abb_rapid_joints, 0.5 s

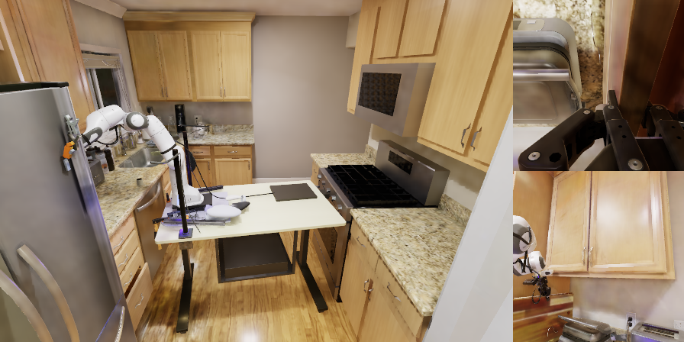R joints 4 27 30 -87 -34 123 56, 684 307 306, 35 -9 -93, 20 98 -2, 24. Camera -269 1626 893, -15 -91 -38, -99 17 0
MoveAbsJ [4.0,26.7,29.9,-86.9,-34.0,122.8,55.6], vmax, fine, tool0;
g_MoveTo 24.1;

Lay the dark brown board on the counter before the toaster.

MoveAbsJ [3.9,25.7,30.7,-84.6,-32.8,121.1,54.1], vmax, fine, tool0;
g_MoveTo 0.2;
